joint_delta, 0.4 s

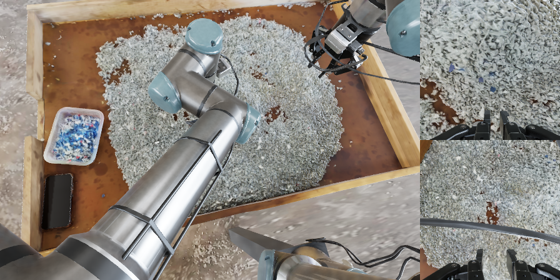R joints 67 -83 93 -100 -90 38, 548 -389 250, 0 0 -100, 87 48 0, 34. L joints 46 -58 86 -118 -90 -158, 575 -67 72, 0 0 -100, -92 -40 0, 16. Camera 252 19 730, 28 -14 -95, -20 -98 9

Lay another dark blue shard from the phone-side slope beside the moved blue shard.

R500500500500500500499 L496526470505502495500
